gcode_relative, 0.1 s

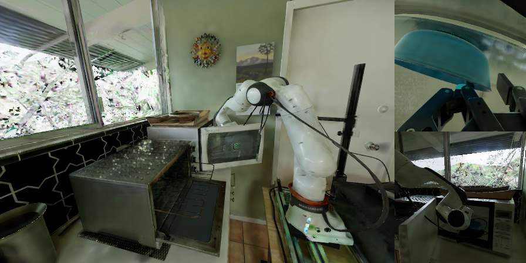R 625 -302 102, 83 27 -50, -44 85 -28, 36. Camera 241 661 477, 36 -90 -23, -93 -36 -4

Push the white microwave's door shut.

G91 G1 X-11.0 Y-3.8 Z8.0 A0.0 B0.0 C0.0 S36.0
